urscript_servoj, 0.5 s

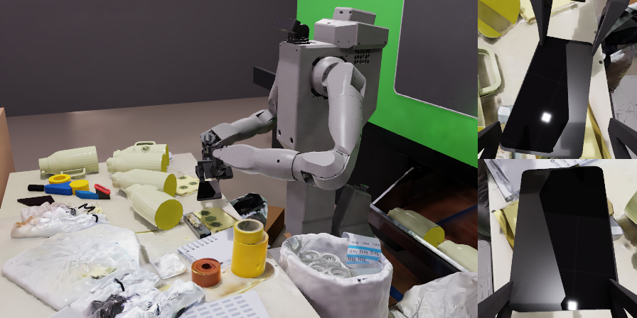R joints 4 -41 21 110 -6 -26 53, 442 -121 132, 20 75 -63, 96 -27 -1, 75. L joints 42 49 -67 -108 26 30 43, 465 6 196, -2 -71 -71, -100 3 -1, 90. Camera 970 1699 925, -32 -88 -34, -94 34 0
servoj([0.0650, -0.7187, 0.3611, 1.9258, -0.0989, -0.4514, 0.9248]) # right
rq_move(43) # right
servoj([0.7337, 0.8502, -1.1760, -1.8925, 0.4624, 0.5244, 0.7572]) # left
rq_move(1) # left

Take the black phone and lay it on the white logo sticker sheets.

servoj([-0.0565, -0.7014, 0.4449, 1.8706, -0.0762, -0.3985, 1.0248]) # right
rq_move(157) # right
servoj([0.7276, 0.8048, -1.1942, -1.8702, 0.4462, 0.5345, 0.7342]) # left
rq_move(0) # left
